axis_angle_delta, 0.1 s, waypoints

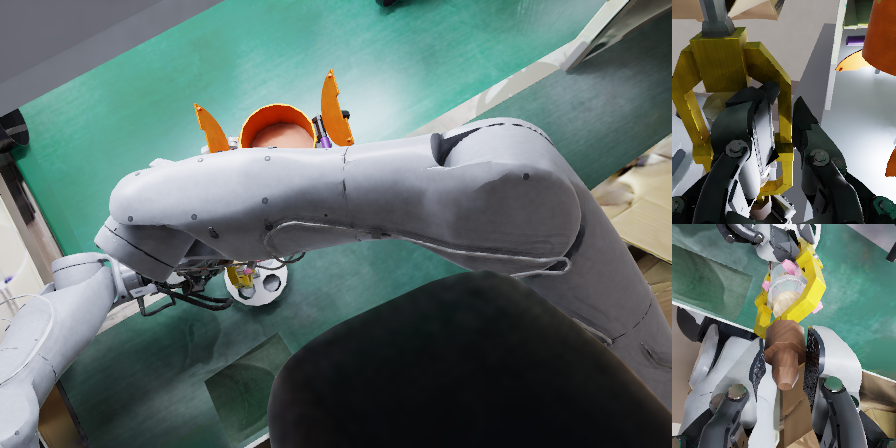R 345 130 307, -1 -2 -100, 60 -80 1, 28. L 379 132 171, -11 -99 -10, 99 -11 2, 8. Camera 192 19 1037, 18 -7 -98, -37 -93 0

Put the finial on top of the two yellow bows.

right position: 0.2 0.0 -1.0; rotation: 0.22 -0.83 -0.51 0.3; gripper: 1.6
left position: 0.0 0.0 0.0; rotation: 0.91 0.15 -0.38 0.6; gripper: 0.0
